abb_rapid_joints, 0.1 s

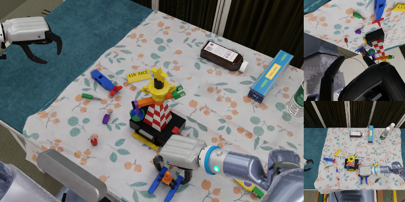R joints 54 -88 12 -50 13 -59 230, 300 -116 26, -51 -1 -86, -1 100 -1, 61, tips -37 56 130, -37 135 138, -33 84 80, -50 84 71, -68 90 65. L joints 9 -86 -82 -79 28 -45 90, 360 326 166, -13 -74 -66, 89 -38 25, 35, tips 46 62 130, 50 119 136, 39 83 80, 54 84 68, 70 91 59. Camera 9 -247 822, 48 32 -82, 55 -83 0
T_ROB_R: MoveAbsJ [54.0,-88.1,11.6,-50.2,12.8,-58.7,230.0], vmax, fine, tool0;
T_ROB_R: g_MoveTo 60.8;
T_ROB_R: Set_thumb [-36.7,55.9,130.0];
T_ROB_R: Set_index [-36.6,134.8,137.9];
T_ROB_R: Set_middle [-33.2,83.8,79.5];
T_ROB_R: Set_ring [-49.8,84.2,71.3];
T_ROB_R: Set_little [-67.7,89.7,64.5];
T_ROB_L: MoveAbsJ [9.2,-86.0,-82.4,-78.8,28.3,-45.5,90.2], vmax, fine, tool0;
T_ROB_L: g_MoveTo 34.6;
T_ROB_L: Set_thumb [46.3,62.2,129.7];
T_ROB_L: Set_index [50.2,118.7,136.0];
T_ROB_L: Set_middle [39.2,83.1,79.5];
T_ROB_L: Set_ring [53.9,84.5,68.4];
T_ROB_L: Set_little [69.9,91.3,58.9];

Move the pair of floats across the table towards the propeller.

T_ROB_R: MoveAbsJ [53.8,-88.8,11.6,-49.4,12.9,-59.1,229.9], vmax, fine, tool0;
T_ROB_R: g_MoveTo 15.2;
T_ROB_R: Set_thumb [-36.7,55.8,130.0];
T_ROB_R: Set_index [-36.6,134.5,137.8];
T_ROB_L: g_MoveTo 41.9;
T_ROB_L: Set_thumb [46.3,62.7,129.6];
T_ROB_L: Set_index [50.2,118.4,135.9];
T_ROB_L: Set_middle [39.3,83.1,79.6];
